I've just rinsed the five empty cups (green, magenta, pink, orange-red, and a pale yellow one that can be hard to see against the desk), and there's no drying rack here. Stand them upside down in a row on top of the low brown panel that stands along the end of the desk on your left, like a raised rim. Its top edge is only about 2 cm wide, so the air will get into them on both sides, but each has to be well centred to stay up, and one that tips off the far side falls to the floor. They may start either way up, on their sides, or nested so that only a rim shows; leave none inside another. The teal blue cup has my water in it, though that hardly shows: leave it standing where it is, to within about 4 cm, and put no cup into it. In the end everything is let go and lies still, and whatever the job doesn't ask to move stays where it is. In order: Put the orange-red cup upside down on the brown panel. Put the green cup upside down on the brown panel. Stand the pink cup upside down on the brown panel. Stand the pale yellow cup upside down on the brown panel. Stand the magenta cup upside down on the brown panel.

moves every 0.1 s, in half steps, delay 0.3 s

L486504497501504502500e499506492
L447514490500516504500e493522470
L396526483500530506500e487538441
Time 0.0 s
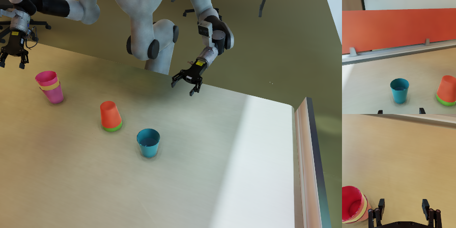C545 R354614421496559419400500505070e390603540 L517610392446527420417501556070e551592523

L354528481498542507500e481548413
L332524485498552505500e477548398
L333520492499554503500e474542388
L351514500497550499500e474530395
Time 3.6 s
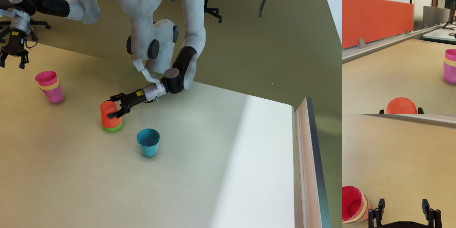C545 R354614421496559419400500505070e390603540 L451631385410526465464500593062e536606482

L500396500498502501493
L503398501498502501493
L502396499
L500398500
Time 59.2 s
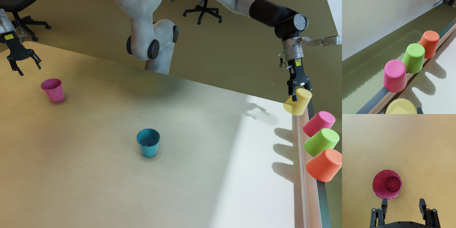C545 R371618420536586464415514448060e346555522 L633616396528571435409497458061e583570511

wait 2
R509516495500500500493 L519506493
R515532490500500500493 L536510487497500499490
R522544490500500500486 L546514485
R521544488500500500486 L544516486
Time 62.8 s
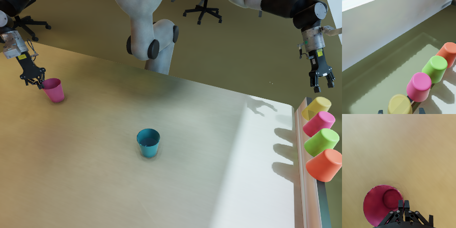C545 R379633414536586464415514449003e349564516 L648606399531570436410500456069e588563508

R499468498 Le506472511
R501472497
R501478497 L502496499
R501480497e495482498 L501494497
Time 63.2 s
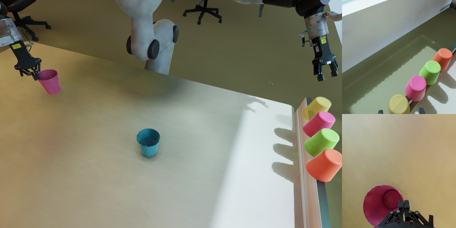C545 R378623414536586464415514449003e348560516 L647597401531570435410499456069e588560511

R500480500e493480498 L499496498
R497482499 Le507476506
R499482498 Le507474506
R500488500 L503502503
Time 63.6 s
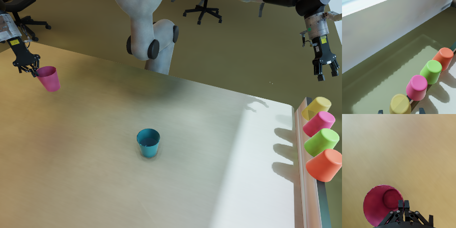C545 R379619414536586464415514449003e347558516 L647597401531570436410500456069e588558512

R500494500
hold
hold
hold
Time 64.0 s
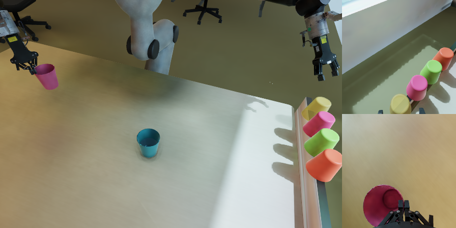C545 R378616413536586463415514449003e347557516 L647597401532570436410500456069e589555512

hold
hold
hold
hold
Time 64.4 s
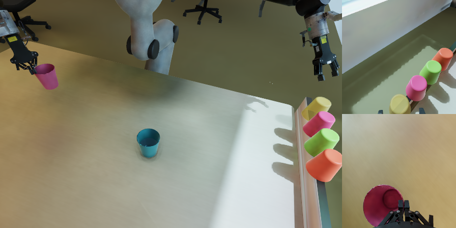C545 R378616413536586463415513449003e347557516 L647597401531570436410500456069e589555512

R518502498500498496498e502504495
R566506488498490482498e508518482
R628510476491480465498e518540468
R682506473489476447498e530560459
R719490476487474430498e543576454
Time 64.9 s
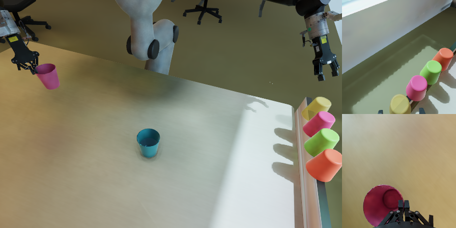C545 R382616413539584463417516447003e348558515 L647597401531570436410500456069e589555512

R737468483485476418498e557588453
R732440487483484408498e571598461
R710416491485492403498e585602471
R671404490487502402498e597598479
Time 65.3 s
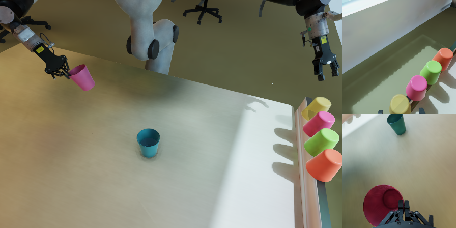C545 R420614408576556466440541432003e354570508 L647597401531570436410500456069e589555512

R629400484491512405498e603590490
R584412480496518414498e604580500
R549428476501522423498e598566506
R523450475504524437498e587550510
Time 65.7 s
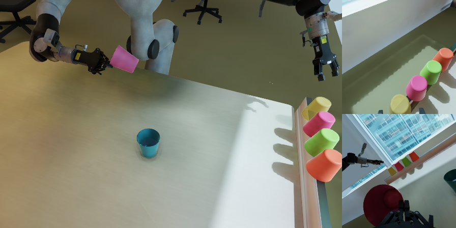C545 R459594405593490466478560423003e371588502 L647597401531570436410500456069e589555512

R510472481505520456498e566534512
R502486489505512473498e541520508
R500498494502506489498e518508504
R497502497
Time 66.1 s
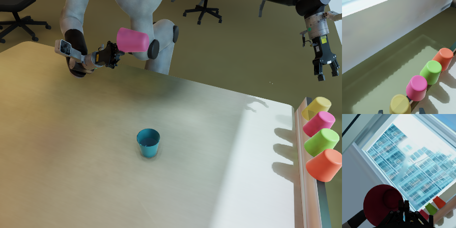C545 R468580400571447453499566425003e388600502 L647597401531570436410500456069e589555512

R497502497
hold
hold
L476506487497506503500e500502500
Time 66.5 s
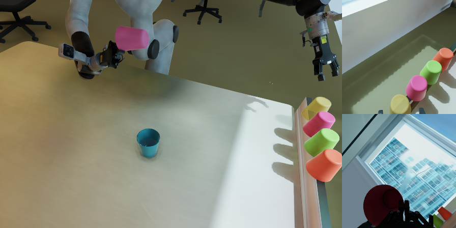C545 R468579399564442450502566425003e392602503 L647597401531570436410500456069e589555512

L413522455493520515500e500506496
L323540425489538534500e500512489
L238542409484552549500e500516483
L172530421482562560500e501518480
L293516464490540538500e500512487
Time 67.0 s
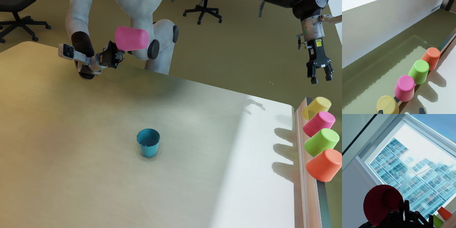C545 R468579399564442450502567425003e392602503 L635600395519569431407491465069e589555512

L276496487491542544500e501514485
L186464510486556571500e499518481
L273470516491542550500e501512485
L299452540493538550500e499512485
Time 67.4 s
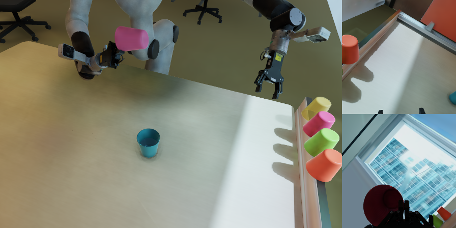C545 R468579399564442450502567425003e392602503 L583604383471560425410456500069e589558509

L249410570493546573500e499516481
L244384597496550581500e499516479
L313388595499540571500e498514482
L379408577500528553500e500510487
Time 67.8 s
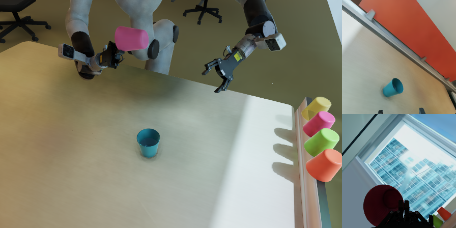C545 R468579399564442450502567425003e392602503 L532594388428531438443423529069e589561506

L433442548503516531500e499506492
L473476520500506513500e499502496
L493494505
hold
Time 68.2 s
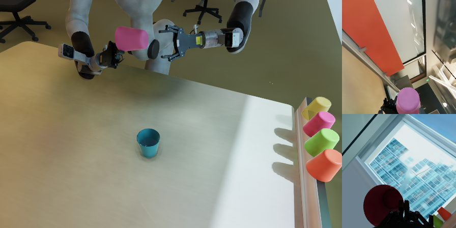C545 R468579399564442450502567425003e392602503 L498574404409493459490408538069e589563502

hold
hold
L475496495500504500500
L457494488502506499500
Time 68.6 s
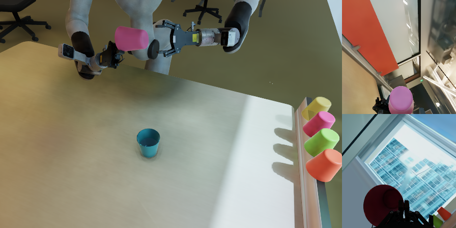C545 R468579399564442450502567425003e392602503 L496572406409490460494408538069e589563501

L453494488502506499500
L472494493
L477496496
L476496494
L475496496
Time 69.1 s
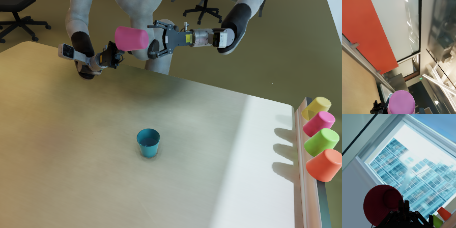C545 R468579399564442450502567425003e392602503 L489571404408490462494407537069e590564495

L482496496
L484496497
L484496497
L484498497
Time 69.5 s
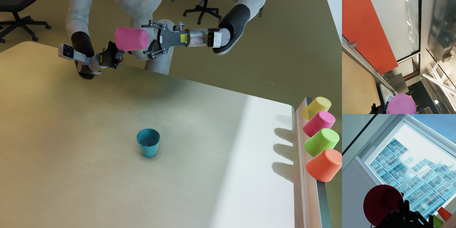C545 R467579399564442450502567425003e392602503 L485571402408490462494407537069e590564491

L483498495
L489498498
L496498500
hold
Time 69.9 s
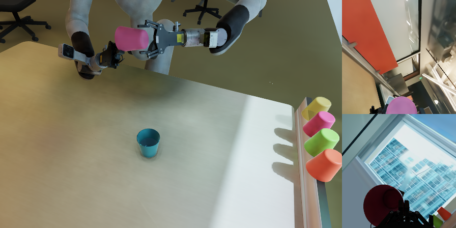C545 R467579399564442450502567425003e392602503 L482571401408490462494407537069e590565489

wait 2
L498500501500500500493
L498498501500500500493
L500498500500500500486
L500500500500500500486
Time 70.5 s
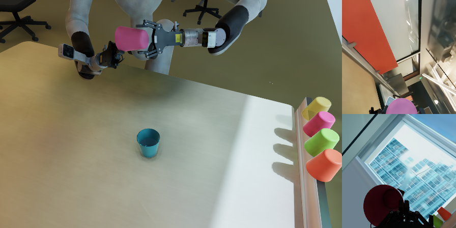C545 R467579399564442450502567425003e392602503 L481571401408490462494407537068e590565487

L500500500500500500486
L500500500500500500493
R501500502500500500529 L500500500500500500493
R501502502500500500529 L500500500500500500493
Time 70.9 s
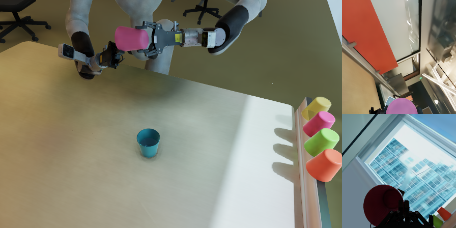C545 R467579399564442450502567425003e393602503 L481570401408490462494407537061e590565487

R490508508500498500522
R484514514500498500505
R483518513
R487514511
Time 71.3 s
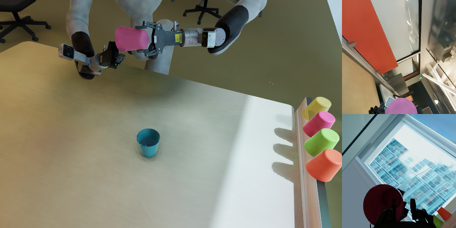C545 R467579399564442450502566425028e392602503 L481570401408491462494407537061e590565487

R488510509
R488508509
R489508506
R490508508
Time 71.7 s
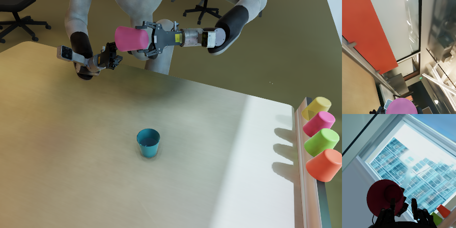C545 R465582402564442450502567426030e391602505 L481570401408491462494407537061e590565487

R490508508
R493506505
R496500501
hold
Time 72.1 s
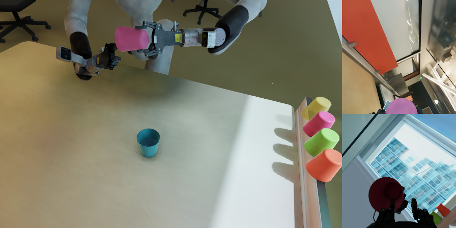C545 R463583403564442450502567426030e390602507 L481570401408491462494407537061e590565487

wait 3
L508508493499498498490e499500503
L533532475498490488490e499500513
L573566450499478475490e498500530
L620600432501468461490e498500546
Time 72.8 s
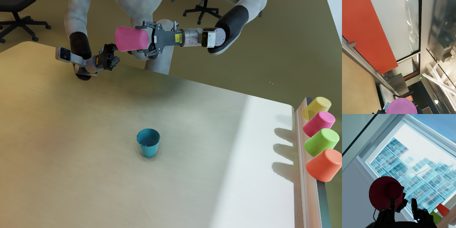C545 R462584403564442450502567426030e389602507 L481571401408491462494407537061e590565488

L668626425503460450490e498496558
L722640431506452442490e495488568
L775644454512444434490e494480577
L822636489519440429490e493472579
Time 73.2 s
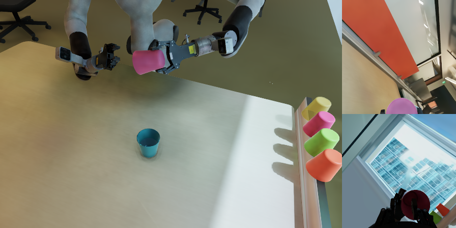C545 R462584403564442450502567426030e389602507 L499586390415509448468412536061e590564494

L703576508513464459490e495480549
L718558535514464457490e494476547
L798556569521454437490e490464559
L721538561516464458490e493472543
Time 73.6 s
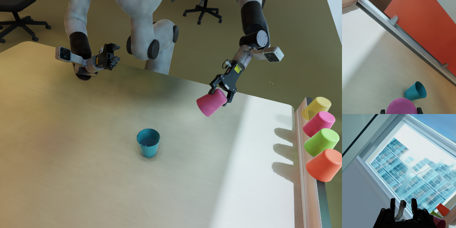C545 R462584403564442450502567426030e389602507 L552612383451545425425435510061e589561508

L702510579516468462490e493470539
L750494610521460447490e489462545
L768478637525456446490e488458547
L694464616520468461490e489466534
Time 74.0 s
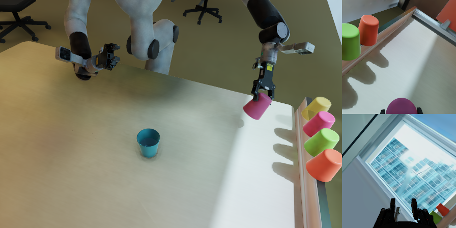C545 R462584403564442450502567426030e389602507 L597620393489564424408464483060e587555517

L617470574510480475490e493478522
L546488532505492490490e497490510
L512498510
L504500505
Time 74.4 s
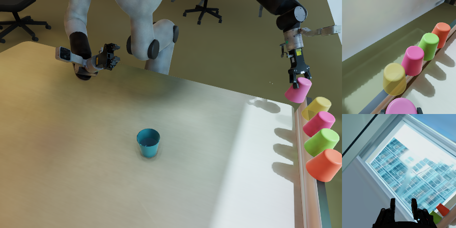C545 R462584403564442450502567426030e389602507 L641616415528571435409497458060e585549524

L503500503
L503500503
hold
hold
L519506495
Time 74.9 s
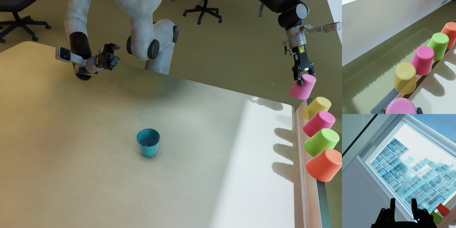C545 R462584403564442450502567426030e389602507 L644615418531571437410500456060e585548524

L536510487
L540512481e512528468
L539514479498502501490e509534467
L522508483
L520506484
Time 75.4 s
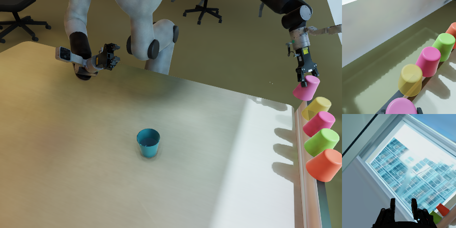C545 R462584403564442450502567426030e389602507 L649616417532571437410501456060e587548522

L523510487
L523510487
L512506491
L504510492e500514494
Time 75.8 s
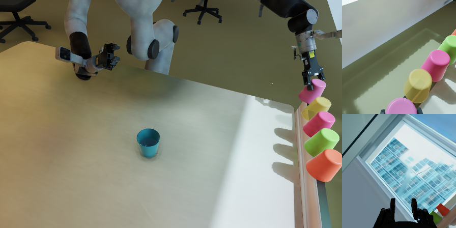C545 R462584403564442450502567426030e389602507 L655618414531571436410500456060e588552517

L500514496e496516495
L499516496
L499516498
L499516498
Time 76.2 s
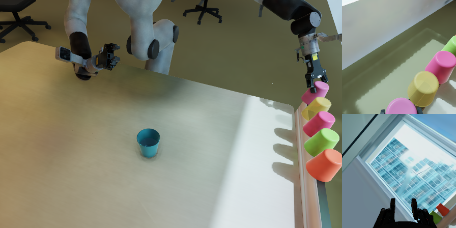C545 R462584403564442450502567426030e389602507 L658620413531571437410501457060e589553514

L500514496
L500510496
L499504496
hold
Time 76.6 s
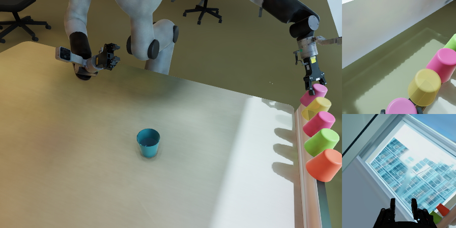C545 R462584403564442450502567426030e389602507 L658623413531571437410500456060e589555513

hold
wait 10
L498502501500500500514
L498502501500500500510
L492466514500500500508
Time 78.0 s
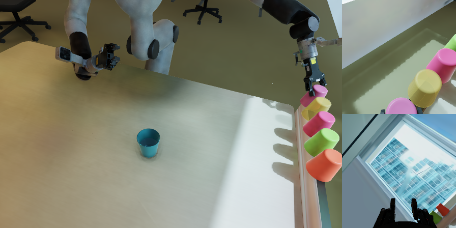C545 R462584403564442450502567426030e389602507 L658624412531570436410500456060e589555513

L489424521
L491406527
L491404527
L491404527e483492536
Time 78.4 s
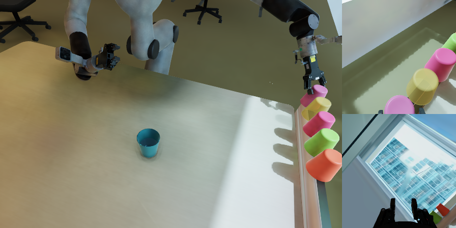C545 R462584403564442450502567426030e389602507 L657620414530571436410500457069e588554515

L490404525e483500530
L495438510
L501476502
L500496500
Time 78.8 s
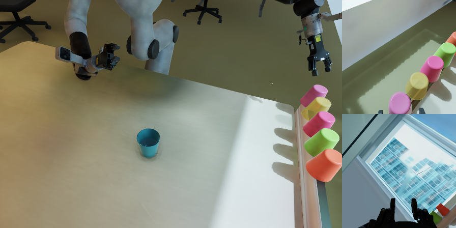C545 R462584403564442450502567426030e389602507 L654602420531571437410500457069e586549522

L500496500
L500496500
hold
hold
hold
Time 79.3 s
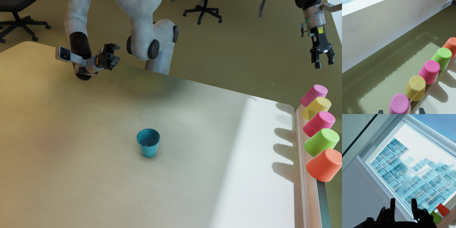C545 R462584403564442450502567426030e389602507 L654597421531570436410500456069e585549524

hold
hold
hold
hold
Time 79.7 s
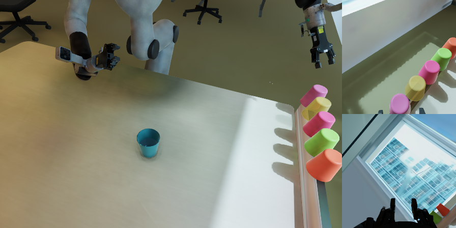C545 R462584403564442450502567426030e389602507 L654597421531570436410500457069e585549524

hold
hold
hold
hold
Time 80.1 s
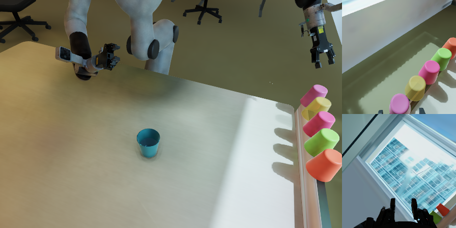C545 R462584403564442450502567426030e389602507 L654597421531570436410500457069e585549524

hold
hold
hold
hold
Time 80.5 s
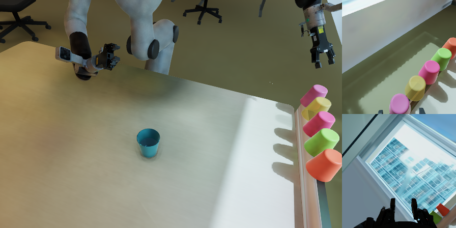C545 R462584403564442450502567426030e389602507 L654597421531570436410500457069e585549524

done
